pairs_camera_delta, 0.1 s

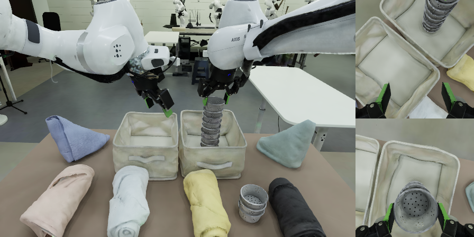R 133 -61 794, -9 66 74, 98 -9 20, 74. L -56 -27 716, 29 67 69, 69 36 -64, 86. Camera 562, 2 -88 -48

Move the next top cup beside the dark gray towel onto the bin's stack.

R: position x=+0 y=+6 z=+4 rotation rx=+0.2 ry=+0.0 rz=+0.1 grip=-41 | L: position x=+0 y=+0 z=+0 rotation rx=-0.1 ry=+0.0 rz=+0.1 grip=+1
